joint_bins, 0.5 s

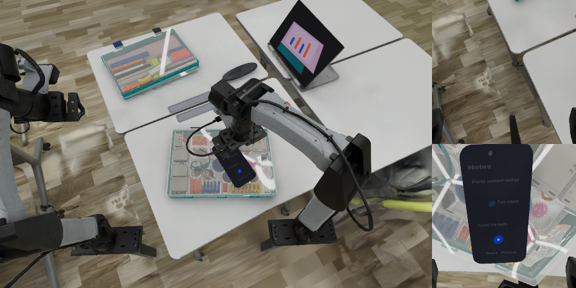R joints 41 98 91 -82 -1 13, 230 -105 167, 0 1 -100, 47 -88 -1, 98. L joints 13 78 99 -83 6 11, 283 357 305, 47 0 -88, 1 -100 0, 98. Camera -95 -18 830, 45 -3 -89, -5 -100 1

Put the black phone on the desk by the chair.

129 129 124 130 128 129 255 128 128 128 128 128 128 255
